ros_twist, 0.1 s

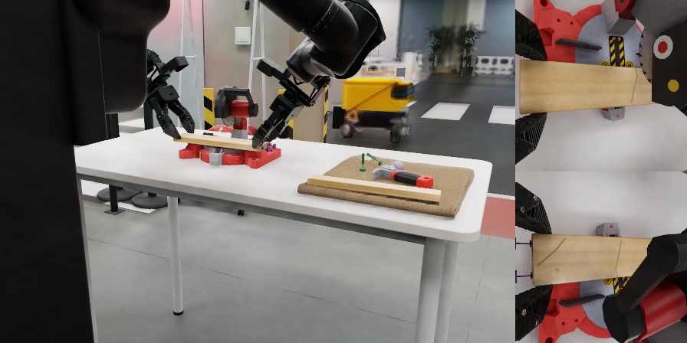R 467 -72 57, -1 58 -82, 100 1 -1, 61. L 462 173 57, 0 -57 -82, -100 -2 1, 61. Camera -664 -673 349, 85 46 -27, 47 -88 0

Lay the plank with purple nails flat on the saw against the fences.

right_twist: {linear: {x: 0.032, y: -0.003, z: -0.007}, angular: {x: 0.00, y: 0.00, z: 0.00}}
right_gripper: {position: 0.020}
left_twist: {linear: {x: 0.033, y: -0.004, z: -0.008}, angular: {x: 0.00, y: 0.00, z: 0.00}}
left_gripper: {position: 0.020}
